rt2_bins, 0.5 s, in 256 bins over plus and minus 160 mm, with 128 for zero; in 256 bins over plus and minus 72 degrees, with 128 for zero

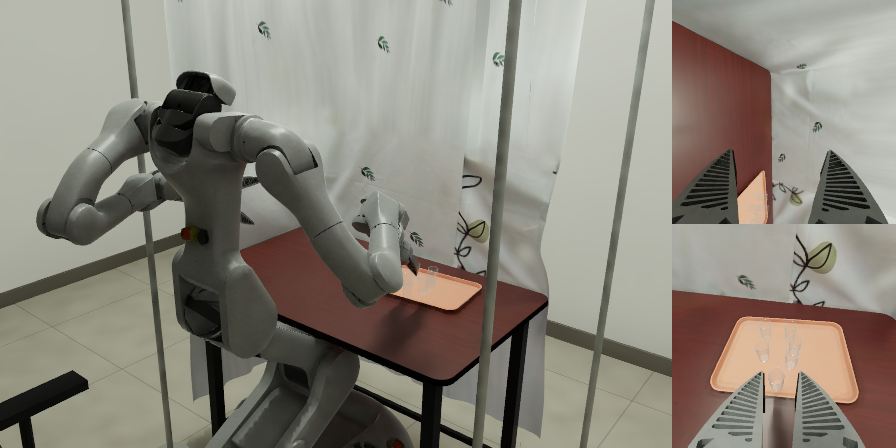R 549 -156 108, 69 13 -71, 18 -98 0, 43. L 364 261 269, 93 0 -37, 37 -1 93, 119. Camera -930 -1144 890, 72 61 -34, 65 -76 0

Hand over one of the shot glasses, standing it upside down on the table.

0 134 134 111 128 128 128 163 128 128 128 128 128 128 3
